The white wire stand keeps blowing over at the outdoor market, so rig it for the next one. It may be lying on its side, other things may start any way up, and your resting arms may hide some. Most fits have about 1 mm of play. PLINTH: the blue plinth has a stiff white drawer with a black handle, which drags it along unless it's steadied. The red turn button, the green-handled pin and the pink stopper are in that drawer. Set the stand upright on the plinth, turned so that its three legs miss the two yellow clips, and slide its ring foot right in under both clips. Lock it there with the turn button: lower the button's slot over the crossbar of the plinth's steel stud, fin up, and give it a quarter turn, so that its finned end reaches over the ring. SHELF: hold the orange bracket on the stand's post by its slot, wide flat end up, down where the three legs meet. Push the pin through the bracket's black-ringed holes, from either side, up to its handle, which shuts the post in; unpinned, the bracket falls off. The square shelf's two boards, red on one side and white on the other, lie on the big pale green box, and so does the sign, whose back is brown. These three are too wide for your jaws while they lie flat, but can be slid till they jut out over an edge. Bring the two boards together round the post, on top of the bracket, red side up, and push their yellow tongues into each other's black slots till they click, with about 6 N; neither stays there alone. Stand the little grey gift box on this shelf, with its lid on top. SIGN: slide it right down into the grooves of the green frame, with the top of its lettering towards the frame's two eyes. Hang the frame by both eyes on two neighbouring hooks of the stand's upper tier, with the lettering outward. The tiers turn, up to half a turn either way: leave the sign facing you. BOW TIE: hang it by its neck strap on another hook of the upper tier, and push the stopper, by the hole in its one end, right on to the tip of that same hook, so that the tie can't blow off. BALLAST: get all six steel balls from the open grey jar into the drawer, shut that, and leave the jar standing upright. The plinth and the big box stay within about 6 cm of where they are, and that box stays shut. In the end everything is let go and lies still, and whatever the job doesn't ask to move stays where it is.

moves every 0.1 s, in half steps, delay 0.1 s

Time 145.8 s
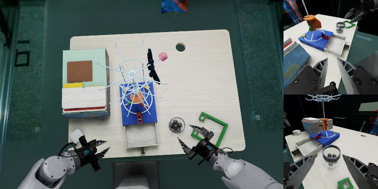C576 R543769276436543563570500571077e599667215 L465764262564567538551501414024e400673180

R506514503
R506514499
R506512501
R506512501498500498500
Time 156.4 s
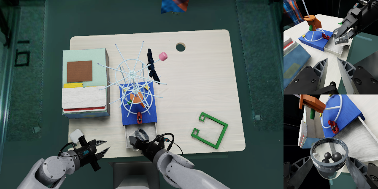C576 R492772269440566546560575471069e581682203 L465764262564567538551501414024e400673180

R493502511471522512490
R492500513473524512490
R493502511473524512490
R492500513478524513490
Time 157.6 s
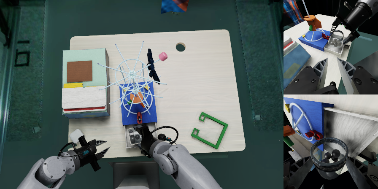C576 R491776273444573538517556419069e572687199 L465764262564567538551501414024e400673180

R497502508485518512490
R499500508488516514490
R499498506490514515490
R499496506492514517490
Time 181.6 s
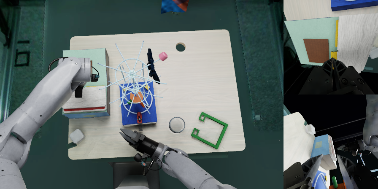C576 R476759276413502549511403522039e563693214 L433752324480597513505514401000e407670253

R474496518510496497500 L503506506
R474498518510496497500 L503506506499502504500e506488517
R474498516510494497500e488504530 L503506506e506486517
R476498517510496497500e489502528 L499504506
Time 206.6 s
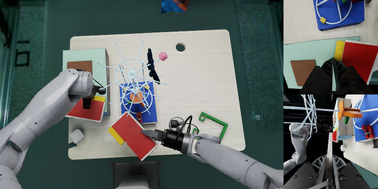C576 R499743274405515526515599497012e594672225 L447759315503599512496512401000e402672247

R527498519 L499478506
R520502514 L499486504
R518498518502504502490 L500492500504500499514
R523498519502506502490 L501492496506500499506
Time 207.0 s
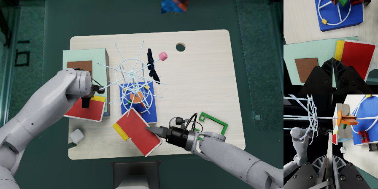C576 R503743277405514528514599497012e595671225 L447756315504599514496514401002e401671247

R525500519 L501494492506500501500
R525500519502504502490 L499496490506500501500
R525498521 L501496490506500499500
R525498521500504502490 L499496490506498499500
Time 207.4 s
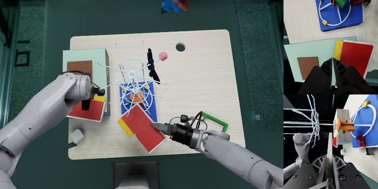C576 R508743280406513531513599498012e595671226 L447755313503598518496518402002e399671244

R525498521502506502490 L499496492
R518500516 L499498494504500499500
R518500516500504502490 L499496492508500499507
R523498519 L500496484510500501507
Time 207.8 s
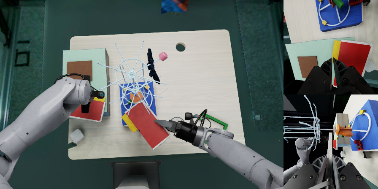C576 R512742284406511533511599498012e595671226 L447754312503598522497522402003e397670241

R525498521502504502490 L499498480510500501500
R523498521502506502490 L501500480510500499500
R523500521 L499498480510498499500
R523498521502504502490 L499498480508500501500
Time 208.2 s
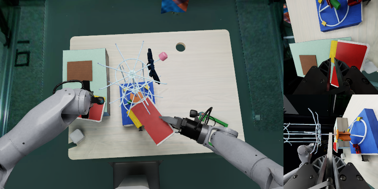C576 R517742288407510536510600497012e594671227 L447754308503595530497530405008e393671235

R525496521503504504490 L500498482508500501500
R516498514 L500498486508500499500e496508472
R516500516502504500490 L500498484508500499508e496510468
R519498520502504502490 L500498482508498499508
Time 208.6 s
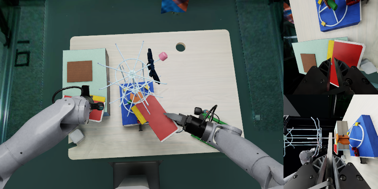C576 R521742291408508539508600498012e594671227 L447753305503593536497536407012e391671230

R523498521502504502490 L499498478510498501505
R523498523502504502490 L499498480510500501500
R523498521502504502490 L501498478510500499500
R523498521502506502490 L499496480510500499500
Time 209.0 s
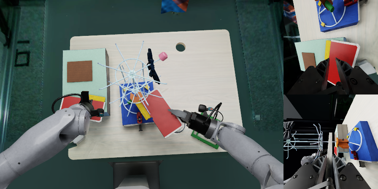C576 R526742295409506541507600499012e593672228 L447752301503590543498543410016e390671224

R521498521 L499498478510500501500
R517500522500504502490 L497498476512498500506e498506456
R513500524 L500498470514498500506e499508448
R509502525502504502490 L502500467514498498500
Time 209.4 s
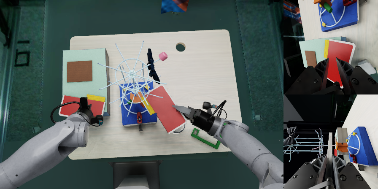C576 R530742299410505544505600499012e592673230 L446751297502586552498552414022e388671217

R510500527503504504490 L502500466512500498500
R507502523 L496498472512500500500
R501504526502502502490 L497500474514498500500
R493506527 L497502474516498500500e509504444
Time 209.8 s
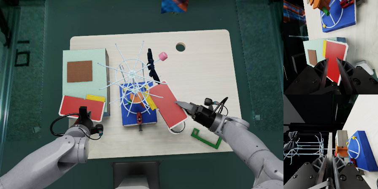C576 R531743304411503546504600500012e589675232 L446750292502579561499561421022e388671208

R489506528500504502490 L498504470518498500500e512506438
R491504525 L502504469514498498500
R487506522 L501508476510500501500
R483506522 L499504490512500500500
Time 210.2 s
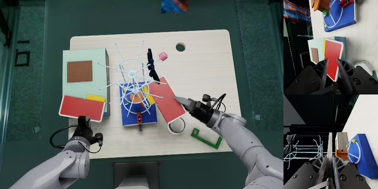C576 R530744308412503548503600500012e585678235 L446750287501572570499570428022e389671199

R479506523 L499506490512498498500
R477508521 L498506488512498498500e519508461
R477508521 L498508488510498501500e521510459
R479508521 L496510486510498501500
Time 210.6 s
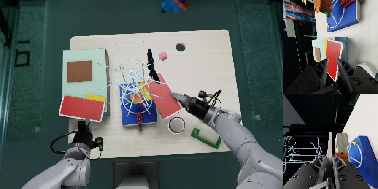C576 R526745312412503548503600500012e581680237 L445751286501565576499576435022e391672194

R486504514 L499506492
R487502510 L494512489516498500500
R487504510 L493512491530498500500
R489502508 L493522481514498500500
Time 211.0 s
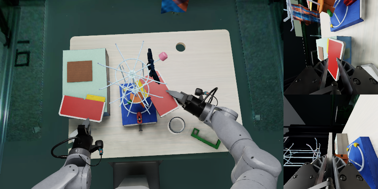C576 R523747315412503548503600500012e578681240 L445751285500555584500584445022e395673189

R489502509 L494520489514496500500e534516467
R489506509 L494512499526496501500e544522468
R487502510 L492522487518496500500
R489502508 L493520493516498500500
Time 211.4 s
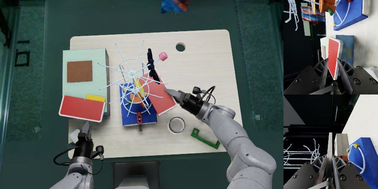C576 R521748316412502548503600500012e575682242 L444754283499541591500591459022e403677183

R491504507 L492516499520498501500
R489502508 L494518497518498502500
R491500507 L494514501514498500500
R493502507 L494510503514498500505
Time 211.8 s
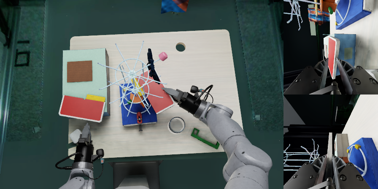C576 R519748318412502548503600500012e572683243 L443757282498528596500596472022e408680182

R493502507 L494508503514498500505
R491502505 L496510501512498500500
R493502505 L496510503514498500500
R493502505 L496510503514498500500
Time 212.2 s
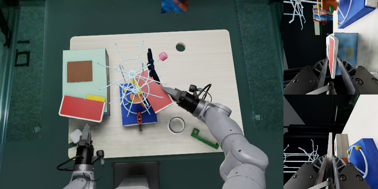C576 R518749319412503548503600500012e571684244 L442758282497519598500598481026e413683183

R495500505 L496508503508498501500
R495500505 L496506503510500501500
R495500505 L496506503514500500500
R493500507 L494510503512498500500
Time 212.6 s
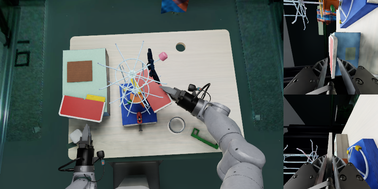C576 R517749320412503548503600500012e568684245 L442760282497510600500600490026e418687185

R493502507 L496508503512498498500
R493502505 L496508503514498500500
R493500505 L496508503510498501500
R496498503 L499506504
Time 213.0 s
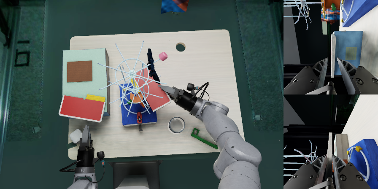C576 R516750320412503548503600500012e567684246 L441761282496502600500600498026e423690188

L499500504
hold
hold
hold
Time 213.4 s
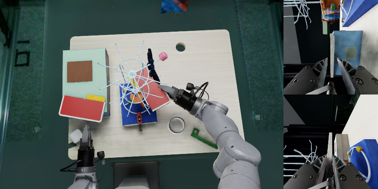C576 R516749321412502547503600500012e566684246 L441762282496501600500600499026e424690189

R498500498 L498498512
R496502499 L499500522
R496500499502502502490 L499500524
R494500497 L499500520
R494500497 L498500518
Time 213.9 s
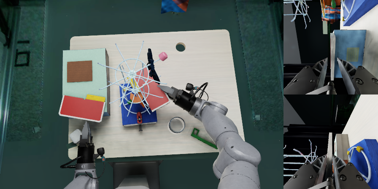C576 R515750320412502548503600501012e566685246 L441762286496501600500600499026e424691191

R494500499 L498502516
R496500499 L498502516
L500500512
R498500498 L499500510
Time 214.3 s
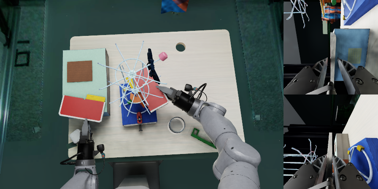C576 R514750320412502548502600501012e566685245 L441762289496501600500600499026e424692193

R498500498 L499500510
R496500499 L500500512
R496500499 L499500510
R496500499 L499500510
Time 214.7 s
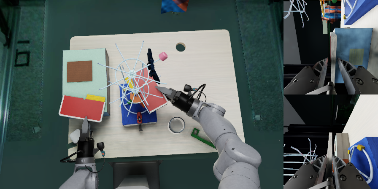C576 R513750319412502548502600501012e567685245 L440762291496500600500600500026e424692194

R498500498 L499502510
R498500498 L499502510
R498500498 L501502508
R494500497 L501500504
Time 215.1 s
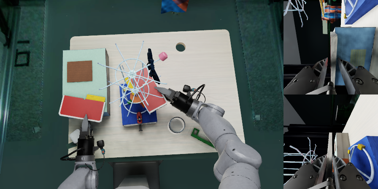C576 R512750319412502548502600501012e567685244 L440762293496500600500600500026e424692195

R494500497
R493500495
R494500497
R494500497500500502490
